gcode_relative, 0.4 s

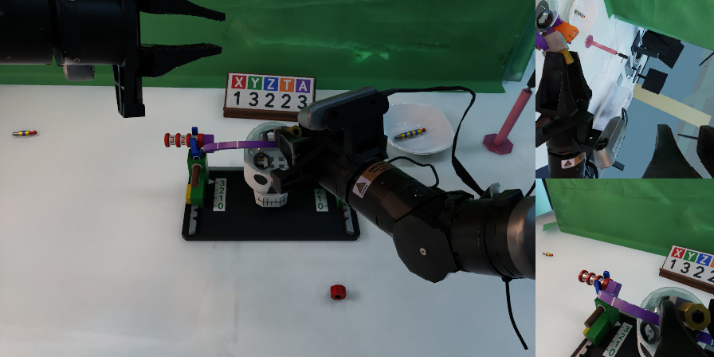R 416 -9 169, 81 52 -25, 53 -85 -6, 27. L 387 86 323, 46 -85 -26, 43 -5 90, 21. Camera 17 30 537, 67 -1 -75, 1 -100 3

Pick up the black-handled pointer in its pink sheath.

T1 G91 G1 X-6.5 Y-5.2 Z1.9 A0.1 B0.0 C-0.1 S26.9
T2 G91 G1 X0.0 Y0.0 Z0.0 A0.0 B0.0 C0.0 S21.1
